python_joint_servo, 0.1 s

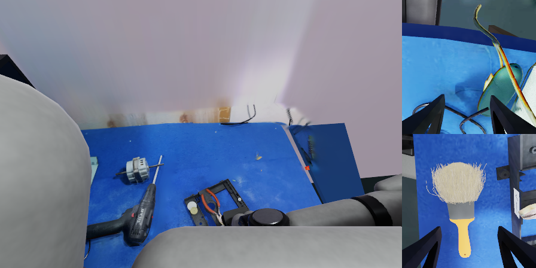R joints -34 39 -100 -132 -36 80 -48, 222 -38 57, 2 0 -100, 97 26 2, 59. L joints -52 86 -110 -91 -84 -15 -2, 142 443 31, 0 0 -100, -22 98 0, 47. Torso joints 638. Base. Camera 62 61 643, 69 0 -73, 0 -100 0
right.servo_j([-0.586, 0.681, -1.746, -2.305, -0.624, 1.396, -0.846])
right.gripper.move(0.059)
left.servo_j([-0.914, 1.497, -1.920, -1.590, -1.473, -0.254, -0.037])
left.gripper.move(0.047)
torso.move(0.638)
base.move(0.000, 0.000, 0.000)

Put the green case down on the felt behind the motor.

right.servo_j([-0.603, 0.681, -1.752, -2.327, -0.621, 1.408, -0.851])
right.gripper.move(0.061)
left.gripper.move(0.046)
base.move(0.000, 0.000, 0.001)
